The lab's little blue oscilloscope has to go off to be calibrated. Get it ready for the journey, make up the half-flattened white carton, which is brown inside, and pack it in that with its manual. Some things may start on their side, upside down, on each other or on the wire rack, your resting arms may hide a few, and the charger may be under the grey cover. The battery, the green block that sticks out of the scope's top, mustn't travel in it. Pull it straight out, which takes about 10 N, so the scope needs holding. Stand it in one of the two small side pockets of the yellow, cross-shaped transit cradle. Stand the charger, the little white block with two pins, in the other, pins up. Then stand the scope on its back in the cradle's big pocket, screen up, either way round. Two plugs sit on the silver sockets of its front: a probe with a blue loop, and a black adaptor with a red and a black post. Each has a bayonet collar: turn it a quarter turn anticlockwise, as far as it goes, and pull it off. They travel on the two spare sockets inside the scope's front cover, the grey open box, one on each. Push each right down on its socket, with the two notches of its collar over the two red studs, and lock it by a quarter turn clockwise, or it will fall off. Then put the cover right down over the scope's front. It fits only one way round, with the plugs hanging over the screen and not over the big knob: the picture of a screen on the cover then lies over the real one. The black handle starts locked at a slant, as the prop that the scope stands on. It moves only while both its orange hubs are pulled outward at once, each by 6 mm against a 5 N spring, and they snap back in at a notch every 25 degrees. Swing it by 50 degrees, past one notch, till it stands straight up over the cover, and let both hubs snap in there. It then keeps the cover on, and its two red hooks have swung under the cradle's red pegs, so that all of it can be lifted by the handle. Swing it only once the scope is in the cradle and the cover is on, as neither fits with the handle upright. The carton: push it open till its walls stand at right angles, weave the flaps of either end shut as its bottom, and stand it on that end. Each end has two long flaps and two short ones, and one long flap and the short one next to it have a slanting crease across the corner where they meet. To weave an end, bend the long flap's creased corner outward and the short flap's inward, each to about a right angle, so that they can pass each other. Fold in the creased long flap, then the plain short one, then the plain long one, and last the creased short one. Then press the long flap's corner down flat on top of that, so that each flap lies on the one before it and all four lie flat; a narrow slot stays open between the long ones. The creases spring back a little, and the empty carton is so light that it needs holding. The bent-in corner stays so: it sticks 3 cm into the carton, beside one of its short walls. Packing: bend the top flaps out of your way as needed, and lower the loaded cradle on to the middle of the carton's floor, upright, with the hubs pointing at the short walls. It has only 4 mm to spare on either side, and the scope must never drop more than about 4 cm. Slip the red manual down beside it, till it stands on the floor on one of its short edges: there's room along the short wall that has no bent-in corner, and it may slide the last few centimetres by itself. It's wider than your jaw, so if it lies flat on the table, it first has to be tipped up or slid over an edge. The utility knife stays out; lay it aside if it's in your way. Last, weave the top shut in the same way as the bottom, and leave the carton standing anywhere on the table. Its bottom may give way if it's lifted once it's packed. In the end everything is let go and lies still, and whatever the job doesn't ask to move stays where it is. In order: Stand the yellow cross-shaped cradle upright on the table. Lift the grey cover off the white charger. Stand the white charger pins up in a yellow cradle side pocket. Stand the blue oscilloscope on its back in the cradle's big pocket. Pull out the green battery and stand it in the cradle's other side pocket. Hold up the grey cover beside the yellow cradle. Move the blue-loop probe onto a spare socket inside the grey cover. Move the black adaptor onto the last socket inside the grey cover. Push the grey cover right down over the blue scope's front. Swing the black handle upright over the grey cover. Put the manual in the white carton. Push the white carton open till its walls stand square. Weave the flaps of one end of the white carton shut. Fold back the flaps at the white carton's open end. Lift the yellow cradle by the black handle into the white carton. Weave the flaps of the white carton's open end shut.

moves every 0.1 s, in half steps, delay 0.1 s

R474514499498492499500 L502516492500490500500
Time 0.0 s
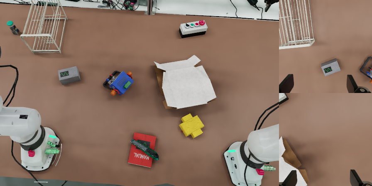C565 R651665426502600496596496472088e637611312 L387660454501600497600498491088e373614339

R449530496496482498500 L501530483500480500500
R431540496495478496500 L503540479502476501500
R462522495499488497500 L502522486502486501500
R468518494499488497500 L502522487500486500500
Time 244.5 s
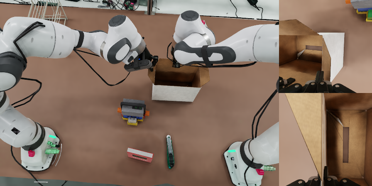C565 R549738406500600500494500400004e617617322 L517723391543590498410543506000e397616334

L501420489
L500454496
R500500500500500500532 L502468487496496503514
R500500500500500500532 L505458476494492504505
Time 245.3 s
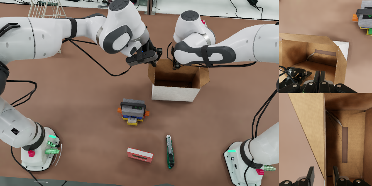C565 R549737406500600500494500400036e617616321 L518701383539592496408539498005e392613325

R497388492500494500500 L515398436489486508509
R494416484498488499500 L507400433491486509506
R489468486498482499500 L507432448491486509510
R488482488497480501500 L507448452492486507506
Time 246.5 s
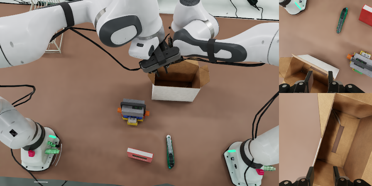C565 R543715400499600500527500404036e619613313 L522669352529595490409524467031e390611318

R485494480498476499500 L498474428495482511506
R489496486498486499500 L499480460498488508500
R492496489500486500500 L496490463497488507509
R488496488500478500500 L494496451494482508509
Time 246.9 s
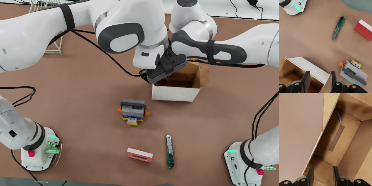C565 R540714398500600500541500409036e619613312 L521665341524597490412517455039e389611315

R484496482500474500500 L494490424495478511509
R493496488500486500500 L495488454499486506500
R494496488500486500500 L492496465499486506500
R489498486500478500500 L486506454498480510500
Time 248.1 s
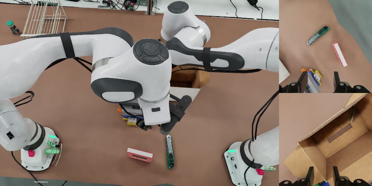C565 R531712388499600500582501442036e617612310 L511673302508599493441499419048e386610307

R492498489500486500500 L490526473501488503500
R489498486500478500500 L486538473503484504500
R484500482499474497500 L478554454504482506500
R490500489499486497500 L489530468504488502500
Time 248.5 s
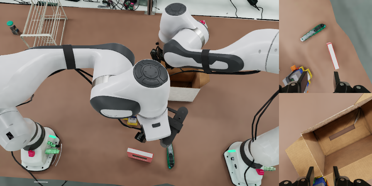C565 R528712385499600500589500455036e617613310 L507681294505600495450498414048e385610305

R490500493500486500500 L492532485502490501500
R489500490500480500500 L491546482501488503500
R484500482500476500500 L482568467503486504500
R491500487500486500500 L491538476503492499500
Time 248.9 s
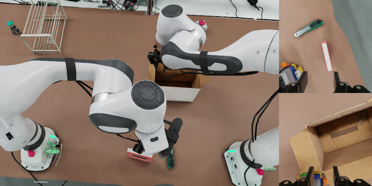C565 R526712383500600500594500465036e616613310 L505689291503600496456498410048e384610304

R491502491500486500500 L493534486503492499500
R489502490500480500500 L492544485502488501500
R483502485500476500500 L486570473501488503500
R489500490500484500500 L495546482502494501500
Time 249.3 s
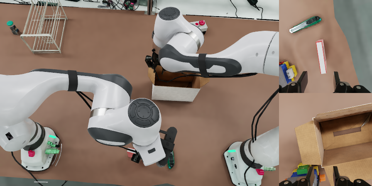C565 R523712380500600500598500481036e616613310 L502701285502600498464498407048e383610302

R491500491500484500500 L495538487502492501500
R488502488500478500500 L493546481504490502500
R482502483500476500500 L488570474504490502500
R489502490500486500500 L495548482502492501500
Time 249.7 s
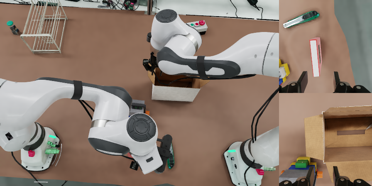C565 R521712378499600500600501493036e615613310 L500709282500600499469499405048e385611303

R488502492500482500500 L500542491500494500500
R484502486501474498500 L498550490502494501500
R481502484501476498500 L496560485
R482502483500474500500 L502530492
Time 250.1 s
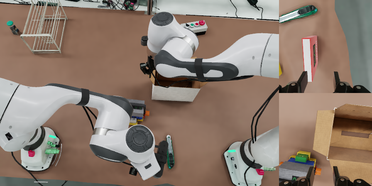C565 R518713375500600500600500509036e614613310 L498720280499600500473500404048e388611305

R482502483500466500500 L506500501
R476504475500462500500 L504492502
R473504474500462500500
R475504477500462500500
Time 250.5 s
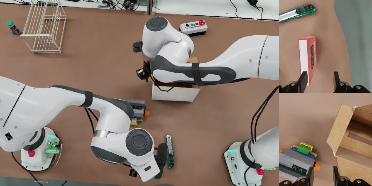C565 R513713370500600500593500537036e613614311 L498722279499600500474500404048e389611306

R476506480500462500500
R474506476500464500500
R474508476500464500500
R475508477500462500500
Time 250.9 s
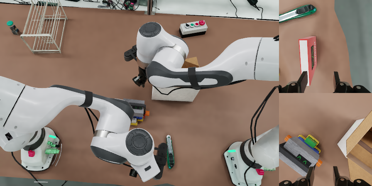C565 R508714365500600500581500559036e611615312 L498722279500600500474500404048e389611306

R475508477500462500500
R475508477500462500500
R475508477500462500500
R475512477500462500500
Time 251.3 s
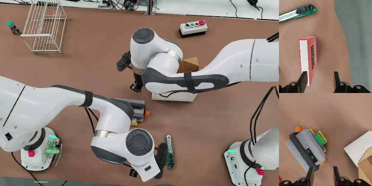C565 R503716360500600499561501579036e609616313 L498722279500600500474500404048e389611306

R473512478500462500500
R474512476500464500500
R474512476502464501500
R476512480502466501500
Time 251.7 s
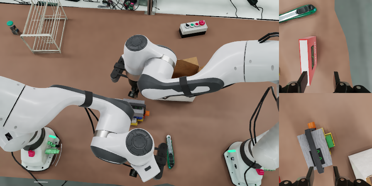C565 R497718355499600500533501594036e606618315 L498722279500600500474500404048e389611306

R480512482501470498500
R485510489501478498500
R492510494500486500500
R495512496500492500500
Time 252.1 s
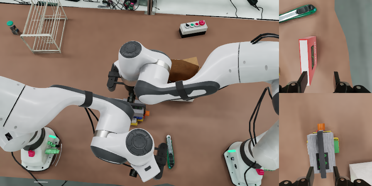C565 R494720352500600500517500598036e604619317 L498722279500600500474500404048e389611306

R495514496500494500500
R495516496500492500500
R494514495500492500500
R495512496500494500500
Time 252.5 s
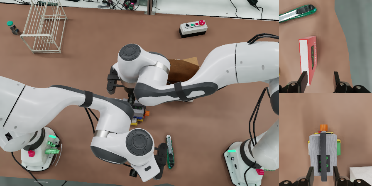C565 R493723351500600500511501599036e603620318 L498722279500600500474500404048e389611306

R496508498
hold
hold
hold
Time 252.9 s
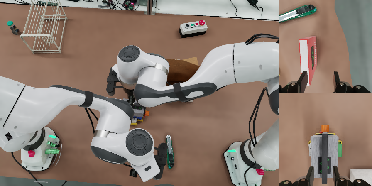C565 R492724350500600500510501600036e602620319 L498722279500600500474500404048e390611307

R503522499 L506516520500498500500
R503542499 L512532541
R501554498 L517546552
R497530501 L513528528
R500504500 L505506504
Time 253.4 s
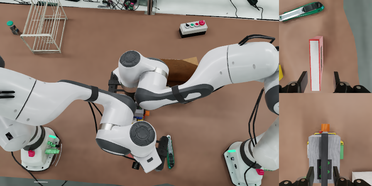C565 R493732350500600499510501600036e601621320 L500728287499600500475500403048e393612309

R500494500 L498492495
L496496498
hold
hold
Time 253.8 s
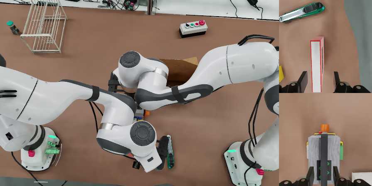C565 R493732350499600500510500600036e601622320 L500728287499600501475500403048e394612310

hold
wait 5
R500518500501502498500
R502532501
R500540500
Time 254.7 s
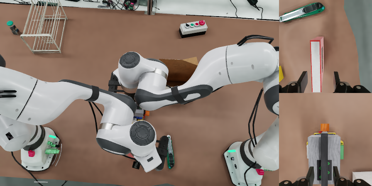C565 R493733350500600500511500599036e600622320 L500728287500600500475500403048e393612310

R498530504502502501500
R498516504
R497514501
R497516501
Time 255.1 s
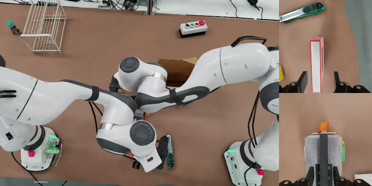C565 R493739350501600500512500599036e599623322 L500728287500600500475500403048e393612310

R499518502
R499516502
R499516502
R497514501
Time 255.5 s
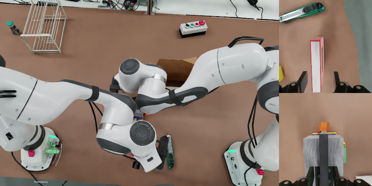C565 R493742350501600500512500599036e598624323 L500728287500600500475500403048e393612310

R497508501500500500464
R497502501500500500464
R498498504500500500468
R499500502500500500478
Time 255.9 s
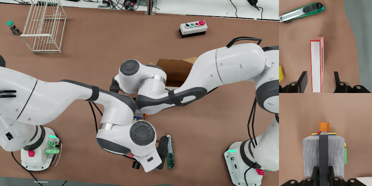C565 R493743350501600500512500599018e597625323 L500728287500600500475500403048e393612310

R499500502500500500485
R499500502500500500485
R499500502500500500485
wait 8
R500470500
R500440500
R501442498
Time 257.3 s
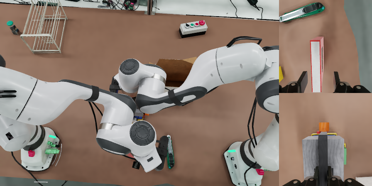C565 R493739351500600500512500599015e598624323 L500728287500600500475500403048e393612310

R502438490
R501442489
R500430496
R503420495
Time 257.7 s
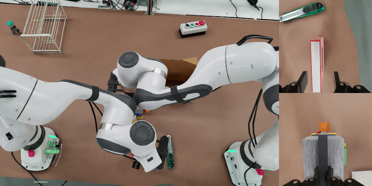C565 R492727351501600501512499599015e601621319 L500728287500600500475500403048e393612310

R504426491
R502422492
R502444492
R502446490
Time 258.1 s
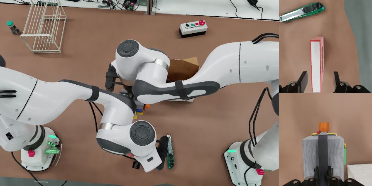C565 R493714351501600501512499599015e604619316 L500728287500600500475500403048e393612310

R502442490
R501414494
R502436492
R504448491
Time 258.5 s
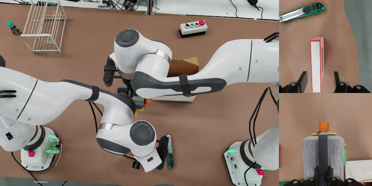C565 R493703351501600501512499599015e605617314 L500728287500600500475500403048e393612310

R507446494
R506422496
R519418498
R528430502
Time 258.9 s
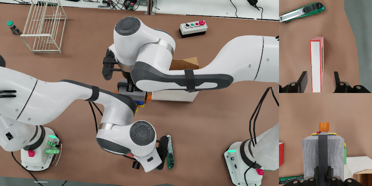C565 R494690352501600501512499599015e607616312 L500728287500600500475500403048e393612310

R524452505
R533456509
R543462512
R541468511
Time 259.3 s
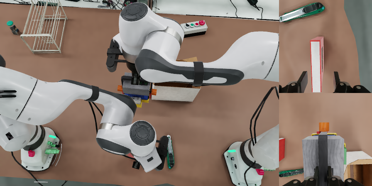C565 R501683356501600500512499599015e610614309 L500728287500600500475500403048e393612310

R545476512499496502490
R548490511
R556488522
R559486526 L503514508500498500500
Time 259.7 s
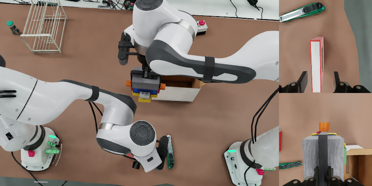C565 R510680360501600500511499599015e614612305 L500728287500600500475500403048e394612310

R555494519499496502490 L504530515
R562498523 L507540519499498497500
R540494514 L507528512
R537494511 L504522506
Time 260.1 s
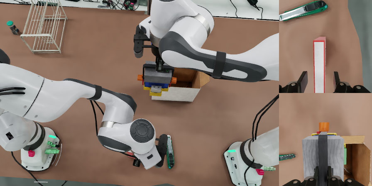C565 R523680368502600501510499599015e620610298 L501734290501600499476500403048e396613312

R544496514 L502528501
R568496530499498502490 L503540499
R543492516 L504528502
R533494509 L504518502
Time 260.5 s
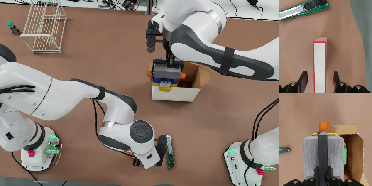C565 R534680374502600501509499600015e623609295 L501740290501600499476499403048e399614315

R541496513499496502490 L503516499
R562494527 L503524499
R542494518 L504522500
R524494505 L504510502
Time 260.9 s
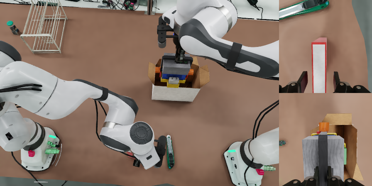C565 R542681378502600501508499600015e625609293 L501743290501600500476500403048e401615316

R521494503
R531492510
R524492509
R513494500
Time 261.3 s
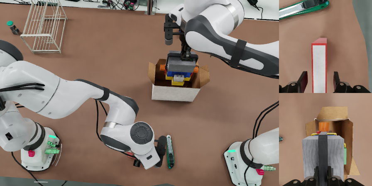C565 R548681381502600501508499600015e626609291 L501743290501600500476500403048e402615317

R510494498
R512492499
R511492501499498502490
R509492500
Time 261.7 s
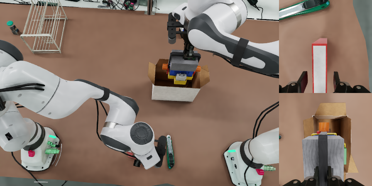C565 R551682383502600500508499600015e626609291 L501743290501600500476500403048e402615317

R512492499
R508492497
R503492493 L500500500500500500460
R497492492 L500500500500500500460
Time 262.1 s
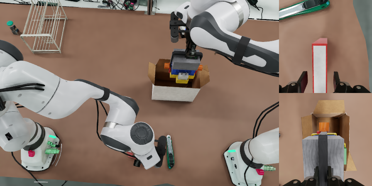C565 R553682384502600500507500600015e627609291 L501743290501600500476500403046e402615317

R497492492 L500500500500500500460
R497492492 L500500500500500500466
R497492492 L500500500500500500475
R499494493 L500500500500500500477
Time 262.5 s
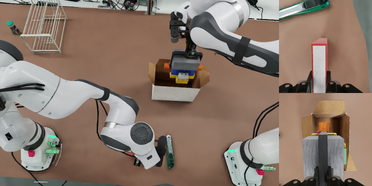C565 R552681383502600500507499600015e627609290 L501743290501600500476500403023e402615317

R500498496 L500500500500500500477
L500500500500500500477
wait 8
R500516509 L499470502
R501534521 L500440504
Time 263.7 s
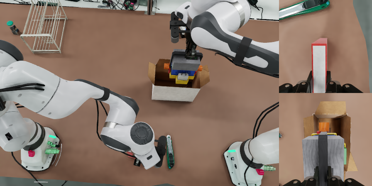C565 R552681383501600500507500600015e627609290 L501743290501600500476500403023e401615316

R500532518 L498442504
R501530516 L490450517500506500490
R500526509 L487460532497512501490
R501524507 L493462534498510499490
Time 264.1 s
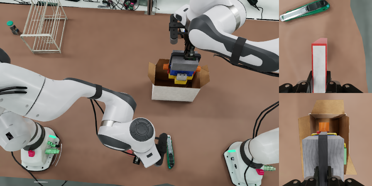C565 R552687386501600500507500600015e626609292 L501733292501600500473500404023e395613312

R500526509 L485466537500514500490
R500520509 L479478543499520502490
R502526510 L477472567498522499490
R503532508 L480466566498524499490
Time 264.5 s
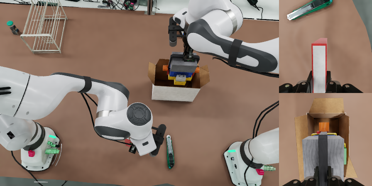C565 R552692387501600500507500600015e626609294 L498727302500600500462500408023e389611307

R501530507 L476472555498524499490
R501530503 L477472562500524500490
R499532502 L479470563499524497490
R499532502 L478470560498524499490
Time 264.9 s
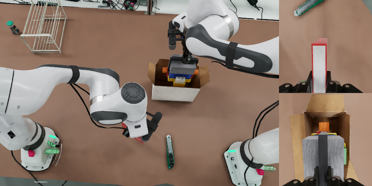C565 R553698388501600500507500600015e626609295 L494721315500600500446500416023e383610304

R499532502 L476472560498524499490
R499538502 L477472562500524500490
R499546502 L479470563500524500490
R499550502 L478470560500522500490
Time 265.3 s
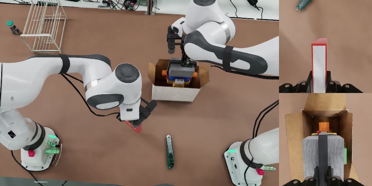C565 R553705388501600500507500600015e625609297 L490716328500600500431500427023e379610302

R499548502 L479470563498524499490
R500548500 L479470563499524497490
R500550500 L479470563501524498490
R499552502 L478468560500524500490
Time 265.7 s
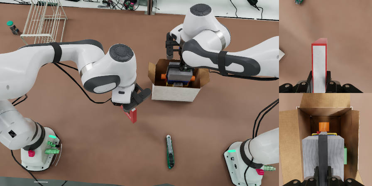C565 R553715388501600500507500600015e624610300 L485710342500600499420500440023e377610303

R499550502 L478470560500524500490
R497550501 L479468563498524499490
R500550500 L479470563501524498490
R499550502 L480470561500524500490
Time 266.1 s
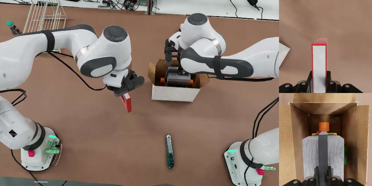C565 R553727388501600500507500600015e622610304 L480704357500600499410500457023e376609304

R499550502 L480470561500524500490
R500544500 L480470561498524499490
R498538499 L483470565500524500490
R498534499 L482470562500524500490
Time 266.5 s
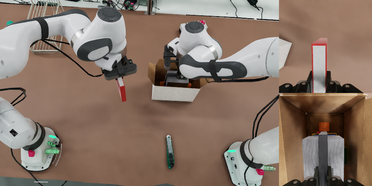C565 R553736388501600500507500600015e621612309 L476699370500600499403500474023e376609307

R498526499 L483470560500524500490
R500518500 L482470562499524497490
R500508500 L482474558498522499490
R500504500 L490482535500514500490
